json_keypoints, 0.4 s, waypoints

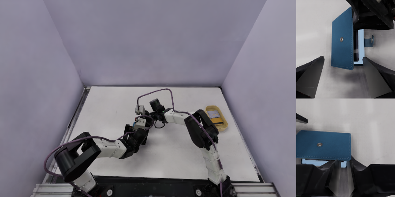R 387 75 27, 8 82 -56, 100 -9 1, 11. L 309 107 34, 85 -1 -53, -14 -97 -20, 85. Camera -121 20 857, 66 1 -75, 0 -100 -1
{"right": {"points": [377.6, -23.9, 94.6, 371.9, 76.1, 26.8, 402.4, 73.4, 27.2]}, "left": {"points": [207.1, 108.7, 97.5, 301.5, 56.4, 23.2, 316.4, 158.1, 44.7]}}

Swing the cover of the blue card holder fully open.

{"right": {"points": [375.5, -25.6, 90.7, 368.3, 72.6, 20.4, 398.2, 69.7, 19.7]}, "left": {"points": [209.7, 104.5, 101.9, 306.5, 50.7, 32.0, 319.6, 153.4, 49.9]}}
